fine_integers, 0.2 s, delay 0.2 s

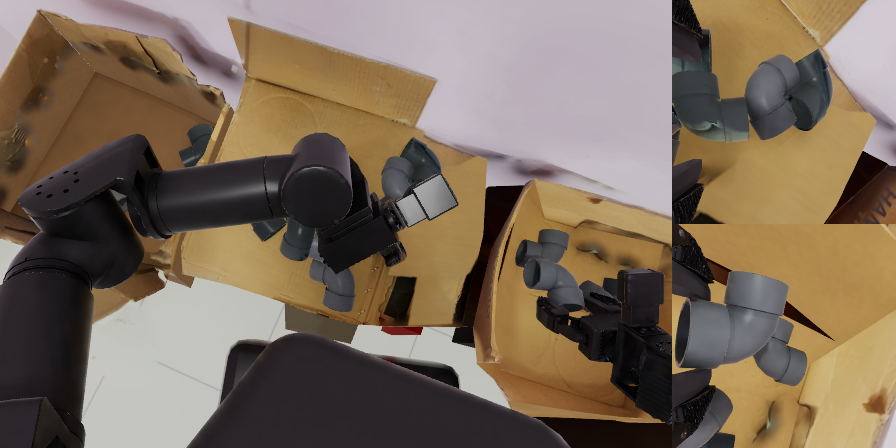R 272 -375 46, 49 9 -87, 18 -98 0, 60. L 378 -25 108, 40 -15 -90, -78 -58 -25, 82. Camera 161 28 864, 24 3 -97, 11 -99 0
27200,-37474,4603,-29742,-2667,-7969,5978,37797,-2502,10786,-26544,14199,-6793,8214

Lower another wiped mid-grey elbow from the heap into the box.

27195,-37603,3539,-29742,-2667,-7977,1914,37248,-3112,9929,-26584,14178,-6728,8240
